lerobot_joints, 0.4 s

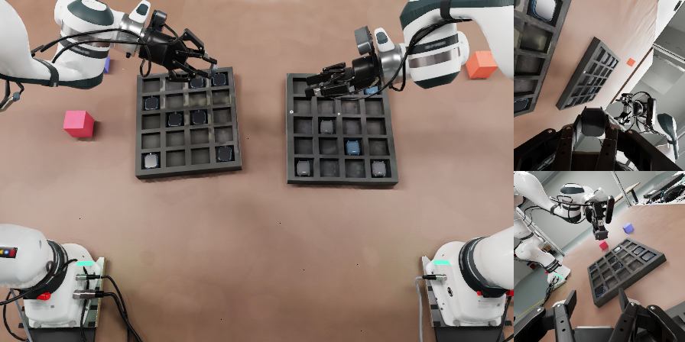R joints 12 8 12 -135 93 119 -106, 425 -119 236, -6 94 -33, 83 -14 -54, 68. L joints -4 16 -18 -122 -75 119 5, 481 131 240, -15 -89 -43, 52 -44 73, 38. Camera -91 3 1028, 34 1 -94, 0 -100 -1
{"right_j1.pos": 11.5, "right_j2.pos": 8.0, "right_j3.pos": 12.2, "right_j4.pos": -135.5, "right_j5.pos": 93.0, "right_j6.pos": 119.0, "right_j7.pos": -106.2, "right_grip.pos": 75, "left_j1.pos": -3.7, "left_j2.pos": 15.8, "left_j3.pos": -17.9, "left_j4.pos": -122.2, "left_j5.pos": -75.2, "left_j6.pos": 118.8, "left_j7.pos": 4.8, "left_grip.pos": 42}

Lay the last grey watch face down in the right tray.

{"right_j1.pos": 12.1, "right_j2.pos": 24.8, "right_j3.pos": 15.7, "right_j4.pos": -122.3, "right_j5.pos": 112.4, "right_j6.pos": 111.0, "right_j7.pos": -112.8, "right_grip.pos": 76, "left_j1.pos": -3.6, "left_j2.pos": 31.6, "left_j3.pos": -25.1, "left_j4.pos": -115.2, "left_j5.pos": -99.8, "left_j6.pos": 112.7, "left_j7.pos": 17.8, "left_grip.pos": 0}
